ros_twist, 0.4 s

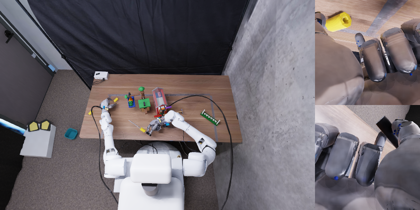R 317 67 94, -83 39 -40, -52 -27 81, 14, tips -53 -151 231, -51 -173 231, -28 -145 135, -6 -146 132, 13 -153 122. L 652 431 35, 40 -30 -87, 61 79 0, 53, tips -76 136 219, -76 200 220, -37 152 123, -16 154 122, 3 162 113. Camera -103 -32 1455, 46 2 -89, 1 -100 -2

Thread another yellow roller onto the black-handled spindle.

right_twist: {linear: {x: 0.000, y: 0.000, z: 0.000}, angular: {x: 0.00, y: 0.00, z: 0.00}}
right_gripper: {position: 0.000}
right_thumb: {thumb_x: 0.000, thumb_y: 0.000, thumb_z: 0.000}
right_index: {index_x: 0.000, index_y: 0.000, index_z: 0.000}
right_middle: {middle_x: 0.000, middle_y: 0.000, middle_z: 0.000}
right_ring: {ring_x: 0.000, ring_y: 0.000, ring_z: 0.000}
right_little: {little_x: 0.000, little_y: 0.000, little_z: 0.000}
left_twist: {linear: {x: 0.013, y: -0.003, z: -0.005}, angular: {x: 0.00, y: 0.00, z: 0.02}}
left_gripper: {position: 0.055}
left_thumb: {thumb_x: 0.000, thumb_y: 0.000, thumb_z: 0.000}
left_index: {index_x: 0.000, index_y: 0.000, index_z: 0.000}
left_middle: {middle_x: 0.000, middle_y: 0.000, middle_z: 0.000}
left_ring: {ring_x: 0.000, ring_y: 0.000, ring_z: 0.000}
left_little: {little_x: 0.000, little_y: 0.000, little_z: 0.000}
